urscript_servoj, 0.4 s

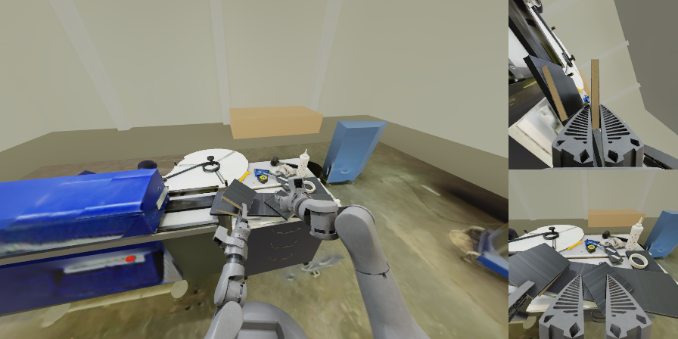R joints -54 -11 -12 -140 44 -76 -41, 561 -101 181, 80 13 -59, 16 -99 0, 53. L joints 76 -2 22 -94 -57 -27 -8, 542 90 118, 100 -2 -2, 1 -45 89, 19. Base. Camera 55 23 682, 82 2 -57, 3 -100 1
servoj([-0.9450, -0.1840, -0.2057, -2.4437, 0.7735, -1.3276, -0.7086]) # right
rq_move(142) # right
servoj([1.3277, -0.0379, 0.3830, -1.6469, -0.9920, -0.4692, -0.1350]) # left
rq_move(214) # left
set_base([0.000, 0.000, 0.0000])

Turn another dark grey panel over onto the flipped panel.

servoj([-0.6887, -0.3863, -0.2917, -2.0518, 0.8096, -1.1755, -0.4366]) # right
rq_move(140) # right
servoj([1.3549, -0.0216, 0.2694, -1.6189, -1.4494, -0.2642, -0.4048]) # left
rq_move(255) # left
set_base([0.000, 0.000, 0.0004])
